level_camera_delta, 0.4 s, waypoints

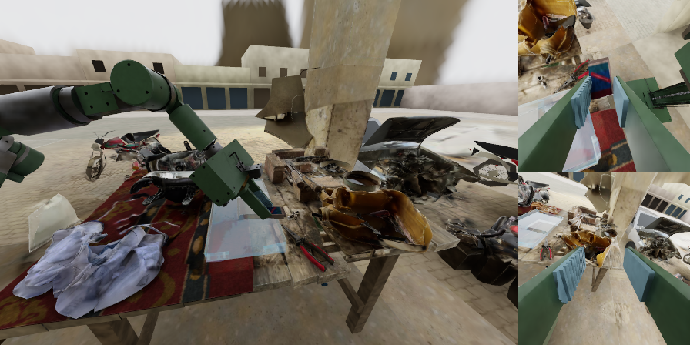R 466 119 129, -3 37 93, 95 -27 13, 45. L 13 218 295, 63 76 -11, -17 0 -99, 26. Base. Camera 430, 0 42 91, 100 0 0

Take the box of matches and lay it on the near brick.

R500500500500500500499 L500500500500500500494 B520501500
